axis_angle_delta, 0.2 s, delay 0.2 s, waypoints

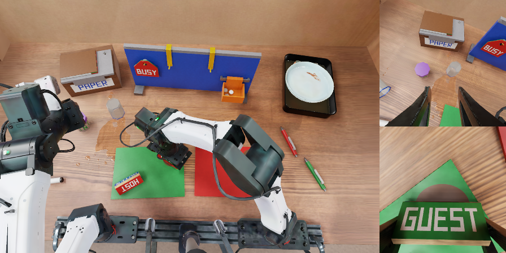R 228 64 25, -1 1 -100, -55 -83 0, 84. L 269 309 261, 75 15 -65, 33 -93 16, 34. Camera -47 1 799, 45 0 -89, 1 -100 1

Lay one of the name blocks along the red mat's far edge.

right position: 2.0 -2.0 6.0; rotation: 0.39 -0.46 0.80 4.6; gripper: 4.2
left position: 0.0 0.0 -0.1; rotation: 0.26 -0.18 0.95 0.3; gripper: 3.5
